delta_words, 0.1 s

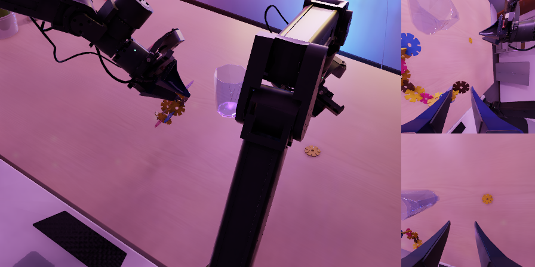R 184 597 760, -8 95 29, 70 27 -66, 44. L -42 560 748, 75 65 -17, 50 -71 -50, 31. Camera 707, 0 66 75, 100 0 0

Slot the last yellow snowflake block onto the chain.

R right 40 down 30 near 12 tipnear 13 ccw 1 tipright 4 open 1 L left 2 up 2 near 2 tipaway 9 cw 6 tipright 3 close 31
